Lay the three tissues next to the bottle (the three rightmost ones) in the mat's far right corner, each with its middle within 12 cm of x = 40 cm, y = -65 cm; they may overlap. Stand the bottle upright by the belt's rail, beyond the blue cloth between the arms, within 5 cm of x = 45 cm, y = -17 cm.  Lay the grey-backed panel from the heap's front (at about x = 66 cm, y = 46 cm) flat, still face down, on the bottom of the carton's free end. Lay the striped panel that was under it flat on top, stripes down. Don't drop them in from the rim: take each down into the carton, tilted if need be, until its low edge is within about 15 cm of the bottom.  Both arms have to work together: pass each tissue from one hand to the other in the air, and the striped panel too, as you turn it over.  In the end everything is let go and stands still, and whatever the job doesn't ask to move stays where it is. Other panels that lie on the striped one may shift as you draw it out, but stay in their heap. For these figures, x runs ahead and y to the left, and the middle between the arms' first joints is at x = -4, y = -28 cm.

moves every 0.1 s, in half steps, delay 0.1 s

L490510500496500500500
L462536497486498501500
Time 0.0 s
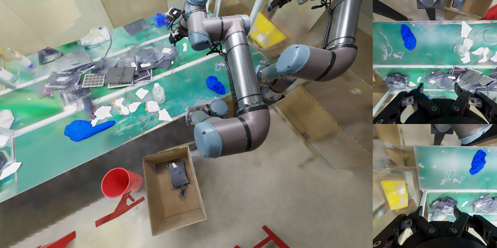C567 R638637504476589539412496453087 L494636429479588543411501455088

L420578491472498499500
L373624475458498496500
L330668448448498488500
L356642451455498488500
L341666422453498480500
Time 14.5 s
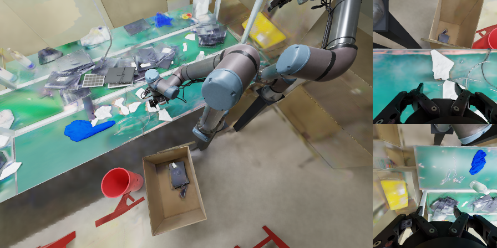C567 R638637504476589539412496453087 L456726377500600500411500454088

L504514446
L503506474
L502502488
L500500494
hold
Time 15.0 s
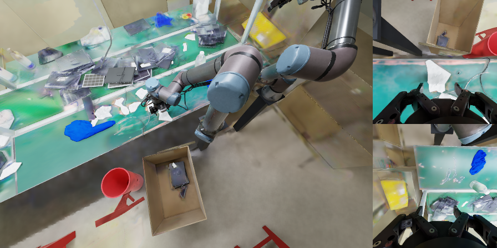C567 R638637504476589539412496453087 L457728368500600500411500454088

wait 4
L500512502
L500524502
L500536502
L500544500
L500548500
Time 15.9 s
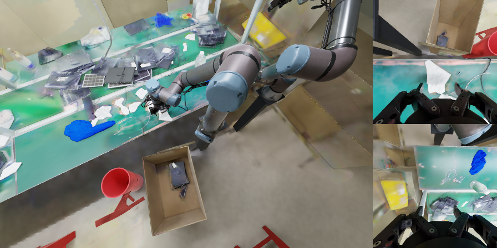C567 R638637504476589539412496453087 L457730368500600500411500454088

L500550500
L500546500
L500544500
L500540500
L502528500
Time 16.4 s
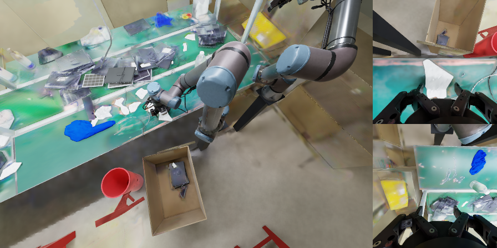C567 R638637504476589539412496453087 L456737368500600500411500454088

L502516500
L502506500500500500491
L502498500500500500491
L500492500500500500481
L500490500500500500481
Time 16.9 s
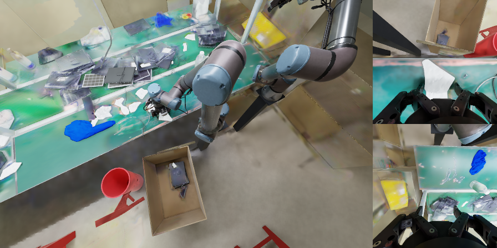C567 R638637504476589539412496453087 L457739368500600500411500454085

L500488500500500500474
L500488502500500500477
L500490500500500500465
L500492502500500500471
L500494502500500498460
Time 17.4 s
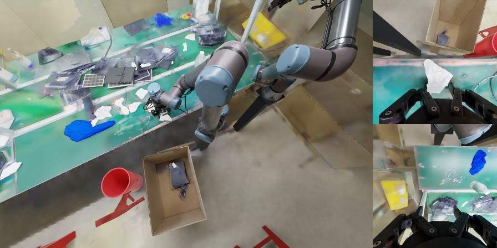C567 R638637504476589539412496453087 L457738368500600500411500454058

L500496502500500498462
L500496502500500500460
L500498502500500500460
L500496500500500500471
L500496500500500500473
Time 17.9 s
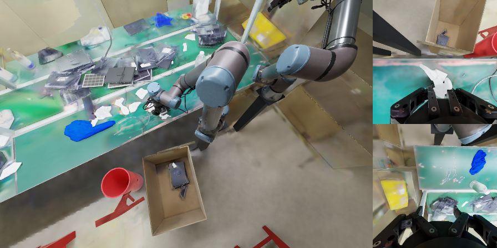C567 R638637504476589539412496453087 L457737368500600500411500454028

L500484500500500500473
L500474500500500500473
L500464500
L500458500
L500454500
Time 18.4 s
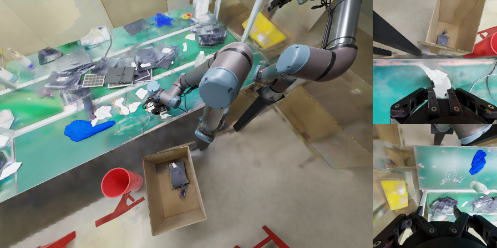C567 R638637504476589539412496453087 L457734368500600500411500454028

L500452500
L500450500
L500454500
L500466500
L500478500
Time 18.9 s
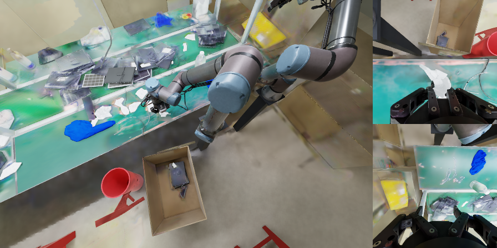C567 R638637504476589539412496453087 L457726368500600500411500454028

L500488500
L500494500
hold
hold
hold
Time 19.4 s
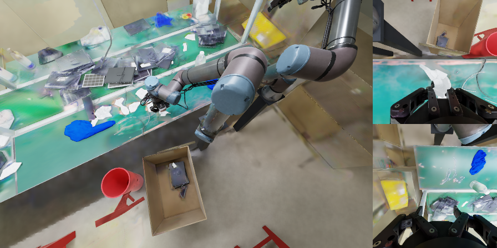C567 R638637504476589539412496453087 L457725368500600500411500454028

hold
hold
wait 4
L503498514502500500490
L504484556510500502490
L514466616522500503490
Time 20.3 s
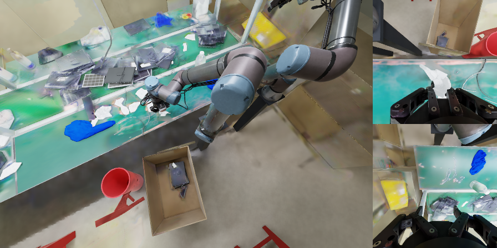C567 R638637504476589539412496453087 L457725368500600500411500454028

L531438687538500505490
L560408756552500502490
L556420716544500500490
L596396753554504494490
L579418685540504492490
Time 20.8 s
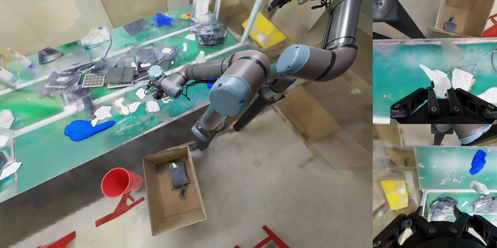C567 R638637504476589539412496453087 L463715398499598521411508455028

L625390721549508484490
L602412666538506487490
L658380700547510476490
L628404649537510481490
L685372673545516468490
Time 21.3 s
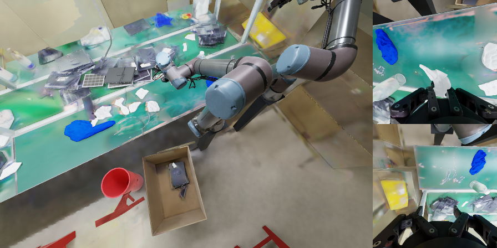C567 R638637504476589539412496453087 L478703425506591540411523461028

L647398626533514475490
L701368636539520464490
L658396598527516471490
L704372598531522463490
L729358583530526455490
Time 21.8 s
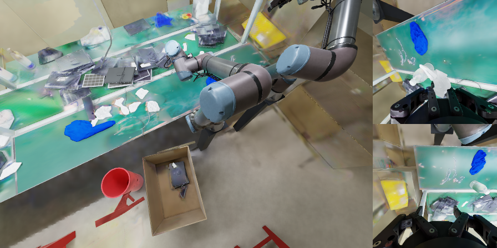C567 R638637504476589539412496453087 L503686446523580555413543475028

L690382561523522463490
L698378542521526461490
L677390523517524463490
L647410512513522469490
L602434506509516478490
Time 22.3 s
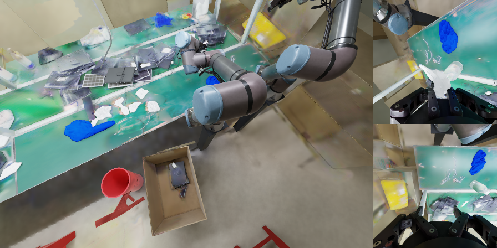C567 R638637504476589539412496453087 L533668455545566560422561491028

L562458502506510488490
L532476501502506494490
L516486499
L508492500
L504496500
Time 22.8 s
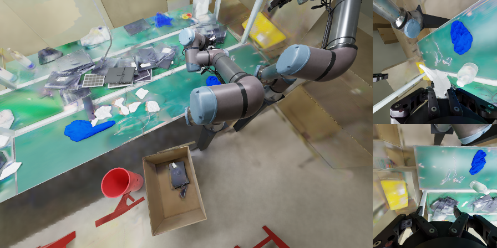C567 R638637504476589539412496453087 L543662455553561559426567497028

L502496500
hold
hold
hold
hold
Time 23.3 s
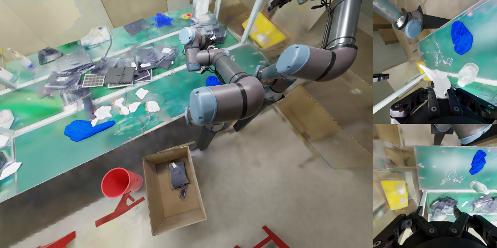C567 R638637504476589539412496453087 L543661455553561559426567497028

R486506501500498504500
R446522498499490514500
R387544488493480530500
R319568471488468547500
R256586441480458563500
R294570444482466553500
R264574409476460563500
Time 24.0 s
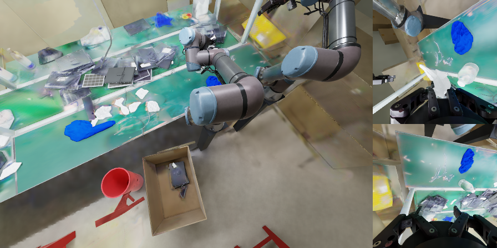C567 R619644501457584532420480444087 L543661455553561559426567497027

R249570370467456569500
R299554386472464557500
R288552348462460561500
R295546318456460564500
R340534348464468549500
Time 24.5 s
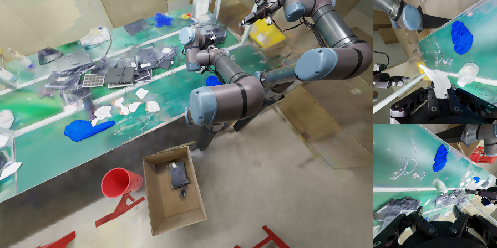C567 R585654485427568508444449435087 L543662455553561559426567497027

R349528328458466552500
R371520323458468548500
R389516328458470544500
R416510357465476533500
R446506400475484523500
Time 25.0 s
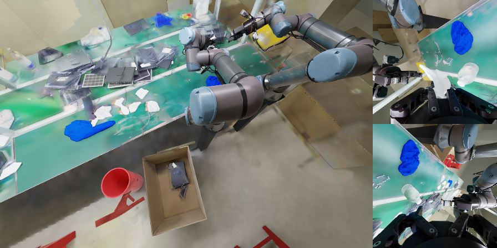C567 R560658457412543480475422442087 L543662455553561559426567497027

R470504439484490513500
R485502469492494506500
R493502484496496502500
R496502492
R498502496
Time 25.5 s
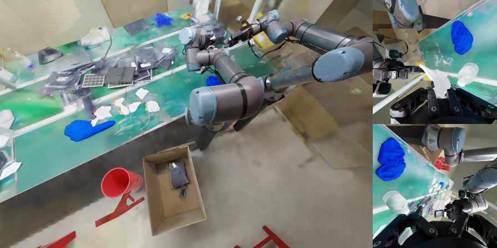C567 R557659450411537473481417447087 L543662455553561559426567497027

hold
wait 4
L510498506
L522496509
L533494515
R500498502 L539492517
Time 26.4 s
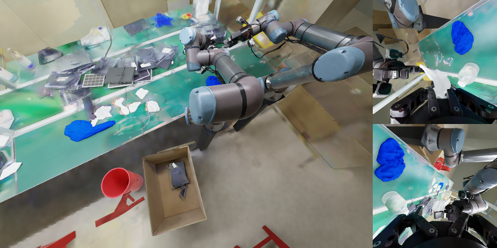C567 R556659449411537473482417447087 L545661456553561559426567497027

R500498500 L533494513
R500498500 L535492515
R500500500 L537492515
L539492517
L539492517
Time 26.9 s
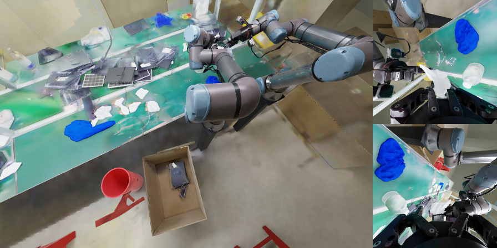C567 R556659449411537473482417447087 L549660458553561559426567497027

L535492515
R500500500500500500460 L524492511
R500500500500500500460 L514494507
R500500500500500500460 L508496504
L504498502
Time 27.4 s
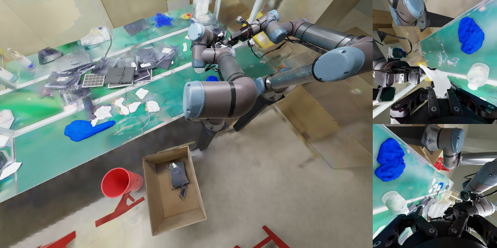C567 R556659449411537473482417447079 L554660460553561559426567497027

R500500500500500500460
R502502500500500500460 L502496500
R502502500500500500460 L502496500502500500475
R502502500500500500460 L502498500502500500475
R500502500498500500460 L502498500502500498540
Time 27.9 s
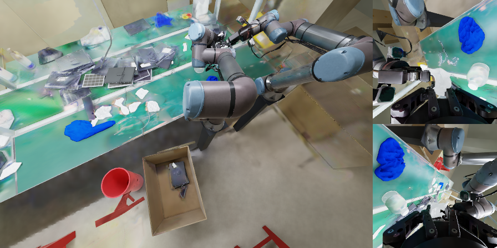C567 R557659449411537473482417447039 L554659460553561559426567497026

R500502500500500500461 L502500498500500498540
R500500500500500500463 L502502498500500498540
R500500500500500500464 L502502498498500498540
R506492504500500500466 L494496492498500500540
R512486506500500500472 L487488486498500500540
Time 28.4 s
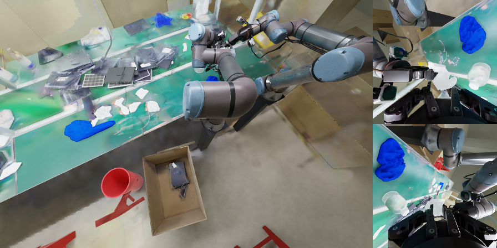C567 R557659449411537473482417447022 L554659460553560559426568497062

R518478509500500500477 L481482479500500500526
R522474511500500500483 L477474475500500500522
R525472513500500500489 L473472473500500500519
R527470513500500500493 L473470471500500502507
R525472513 L473472473
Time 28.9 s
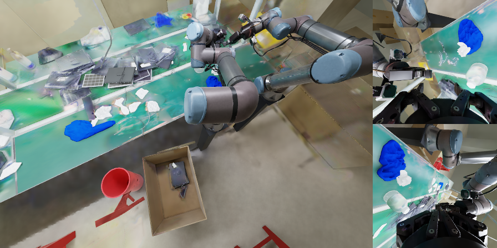C567 R559656451411537473482417447000 L552656457553560559426568497087

R518478509 L481480479
R512486506 L487486486
R506492504 L492492492
R502496502 L496496496
L496498498
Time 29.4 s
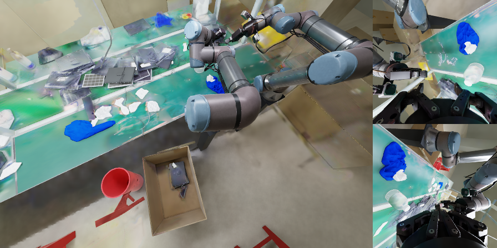C567 R562653452411537473482417447000 L549653454553561559426567497088

hold
hold
hold
hold
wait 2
R510494502500500500540
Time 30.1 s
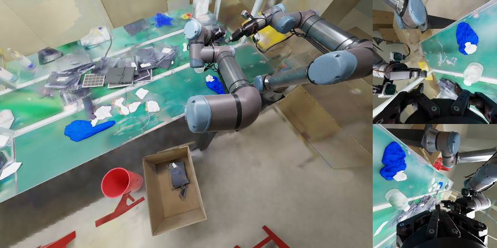C567 R562653452411537473482417447000 L549653454553561559426567497088

R520488505500500500540
R530482509500500500540
R536478511500500500540
R538476511500500500540
R540474510500500502540
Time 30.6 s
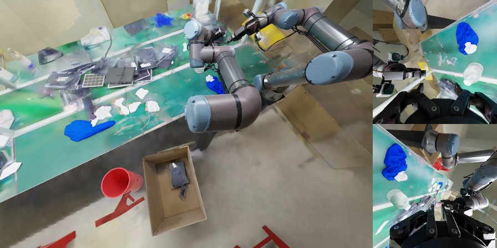C567 R565651453411537473482417447039 L549653454553561559426567497088

R540474510500500502540
R536476511500500502540
R526482507500500500540
R518488505500500500532
R510492502500500500518
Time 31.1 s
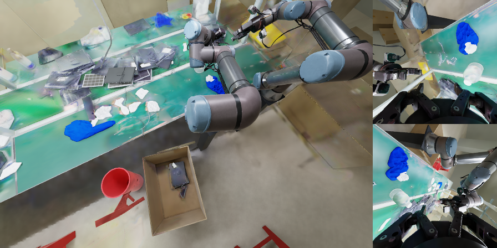C567 R571648455411537473482417447079 L549653454553561559426567497088

R506496500500500500508
R502498500500500500505
hold
hold
hold
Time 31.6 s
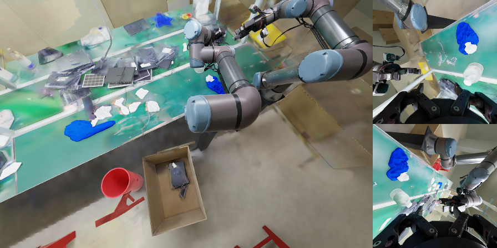C567 R571647455411537473482417447087 L549653454553561559426567497088

L502506500498498498500
L504524502490494498500
L508550504480488497500
L510582504466480497500
L514614501454472500500
L516644497442462502500
L516666491436454506500
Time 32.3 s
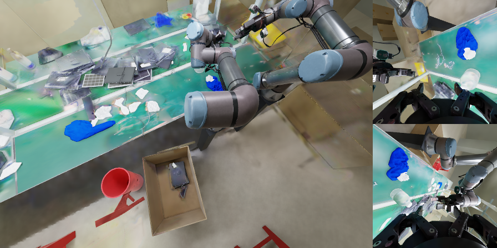C567 R571647455411537473482417447087 L550664455548569554428566480088

L513680483432448511500
L509688474433442517500
L503686466435440525500
L494680458441438530500
L488666454449438536500
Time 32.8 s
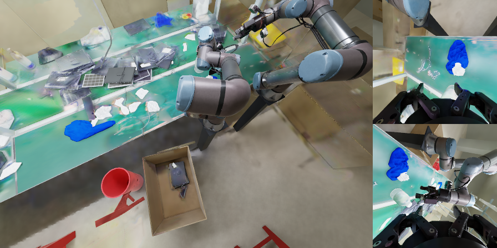C567 R571647455411537473482417447087 L552689452532587539434550443088

L480650455459440540500
L474630457470444541500
L472608461478450541500
L473586469485458537500
L475566475491466532500
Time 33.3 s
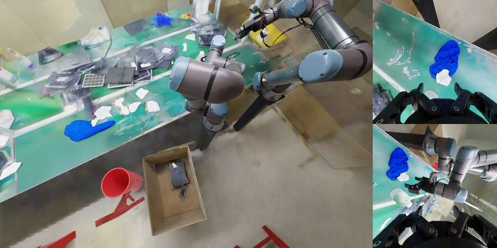C567 R571647455411537473482417447087 L549712445501597524450521416088

L481544483497476524500
L488528488499484516500
L492516494500492508500
L496508496500496504500
L498504498
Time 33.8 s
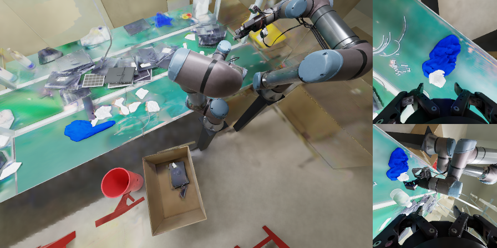C567 R571647455411537473482417447087 L547718443490597522457515411088

hold
hold
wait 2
L498510504
L496522506
L496534508
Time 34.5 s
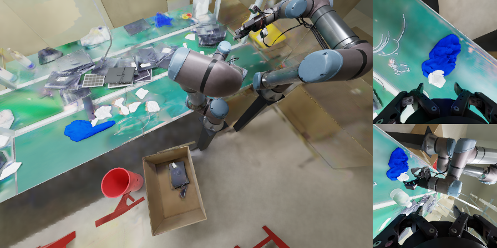C567 R571647455411537473482417447087 L547718443489597522458515411088

L494542508
L494546510
L494546510
L494548510
L494548510
